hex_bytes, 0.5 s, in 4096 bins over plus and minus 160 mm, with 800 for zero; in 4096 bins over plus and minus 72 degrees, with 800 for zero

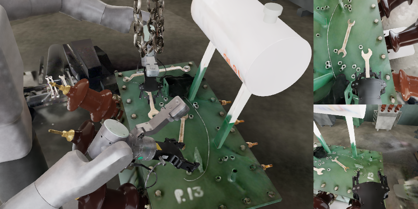R 81 653 544, 73 58 35, 44 -1 -90, 70. L -20 783 924, 5 91 -41, -99 -1 -14, 14. Camera 812, 0 66 75, 100 0 0

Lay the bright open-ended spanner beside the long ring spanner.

80080080080080080000081B8067B18027FF801FFF
